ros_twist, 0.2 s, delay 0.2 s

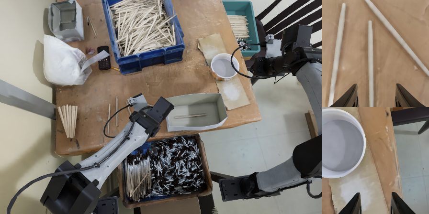R 436 -411 144, 40 -2 -92, -14 -99 -4, 31. L 338 58 42, 43 14 -89, 34 -94 1, 40. Camera 150 12 760, 29 -4 -96, -15 -99 0

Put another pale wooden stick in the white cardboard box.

right_twist: {linear: {x: -0.035, y: -0.005, z: 0.015}, angular: {x: -0.05, y: -0.05, z: -0.09}}
right_gripper: {position: 0.032}
left_twist: {linear: {x: -0.002, y: 0.003, z: -0.031}, angular: {x: 0.01, y: 0.01, z: -0.01}}
left_gripper: {position: 0.040}
